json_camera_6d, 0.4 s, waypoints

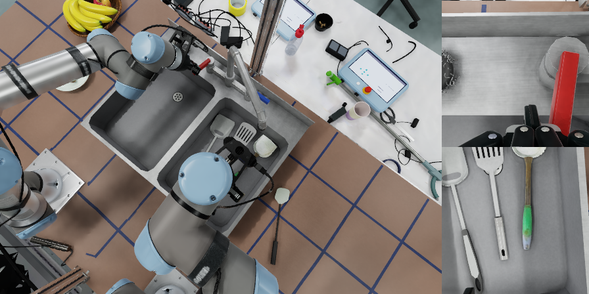R 1 90 618, 8 15 99, 75 65 -16, 89. L -104 -318 844, 29 -20 94, 78 61 -11, 0. Camera 976, -1 -18 -98
{"right": {"position": [0.001, 0.090, 0.618], "rotation": [0.662, -0.747, 0.058, 0.745, 0.648, -0.156], "gripper": 0.089}, "left": {"position": [-0.104, -0.318, 0.844], "rotation": [0.548, -0.765, -0.337, 0.785, 0.610, -0.109], "gripper": 0.000}}

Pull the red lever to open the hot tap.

{"right": {"position": [0.001, 0.090, 0.618], "rotation": [0.662, -0.747, 0.058, 0.745, 0.648, -0.156], "gripper": 0.089}, "left": {"position": [-0.099, -0.305, 0.838], "rotation": [0.549, -0.763, -0.341, 0.783, 0.612, -0.110], "gripper": 0.000}}
